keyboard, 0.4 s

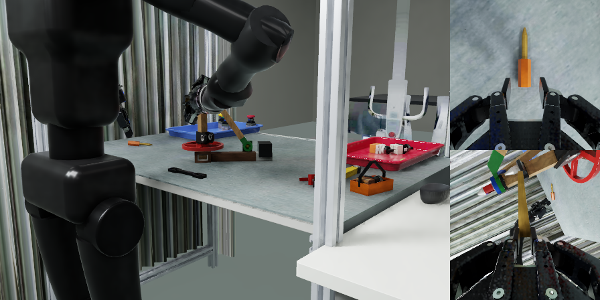R -103 92 1209, -41 10 91, -33 91 -25, 18. L -357 239 1595, 33 94 4, 11 0 -99, 40. Camera 289, 0 19 98, 100 1 0

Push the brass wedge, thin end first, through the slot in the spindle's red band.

R> a20 r14 w25 i9 q11 l7 x14 L> x1
